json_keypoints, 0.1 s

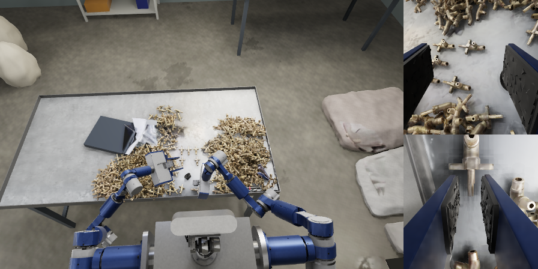R 363 -9 28, 4 12 -99, 99 -15 2, 16. L 460 103 153, 43 -65 -62, -90 -29 -33, 50. Camera -92 12 1286, 54 -3 -84, -6 -100 0
{"right": {"points": [358.1, -23.4, 146.8, 344.8, -6.7, 27.3, 380.3, -12.0, 28.0]}, "left": {"points": [408.4, 181.8, 227.8, 428.9, 93.3, 142.0, 491.9, 113.5, 164.8]}}

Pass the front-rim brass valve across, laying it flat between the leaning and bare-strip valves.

{"right": {"points": [358.9, -22.4, 142.1, 345.3, -6.5, 22.6, 380.1, -11.8, 23.2]}, "left": {"points": [408.4, 181.8, 227.9, 429.1, 93.4, 142.1, 491.9, 113.5, 164.9]}}
